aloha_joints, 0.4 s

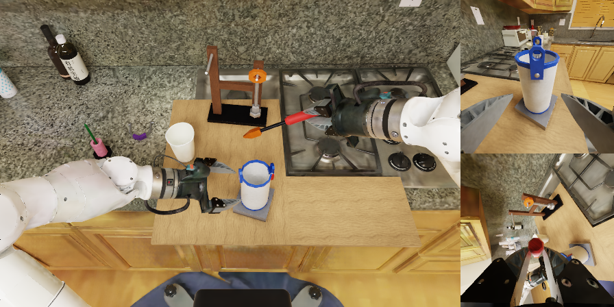R joints 88 -35 -73 -104 -145 30 -36, 471 -140 331, 55 62 -56, -32 -46 -83, 20. L joints -54 -54 83 -112 -105 -28 -38, 405 22 130, 18 -89 -42, -98 -20 1, 84. Camera -3 -2 877, 57 4 -82, 3 -100 -3
[-0.946, -0.936, 1.447, -1.961, -1.829, -0.497, -0.656, 0.99, 1.539, -0.608, -1.277, -1.817, -2.522, 0.524, -0.633, 0.23]

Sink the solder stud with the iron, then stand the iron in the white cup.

[-0.946, -0.936, 1.447, -1.961, -1.829, -0.497, -0.656, 1.00, 1.423, -0.814, -1.151, -1.761, -2.514, 0.485, -0.587, 0.00]
